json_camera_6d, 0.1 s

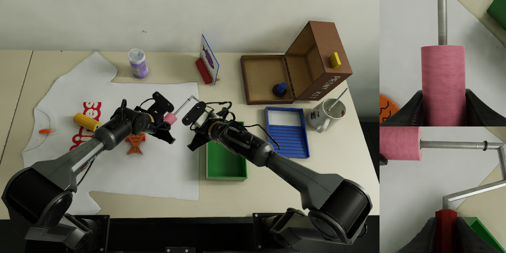R 34 -2 792, -32 -12 94, 68 -72 14, 20. L -91 -2 821, 27 6 96, 73 64 -25, 37. Camera 874, 3 -39 -92
{"right": {"position": [0.034, -0.002, 0.792], "rotation": [-0.661, -0.684, -0.307, 0.681, -0.720, 0.138], "gripper": 0.020}, "left": {"position": [-0.091, -0.002, 0.821], "rotation": [0.629, -0.767, -0.130, 0.728, 0.639, -0.247], "gripper": 0.037}}

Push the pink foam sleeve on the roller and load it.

{"right": {"position": [0.033, -0.002, 0.792], "rotation": [-0.663, -0.682, -0.309, 0.678, -0.722, 0.138], "gripper": 0.005}, "left": {"position": [-0.071, -0.023, 0.824], "rotation": [0.626, -0.769, -0.129, 0.731, 0.636, -0.248], "gripper": 0.021}}
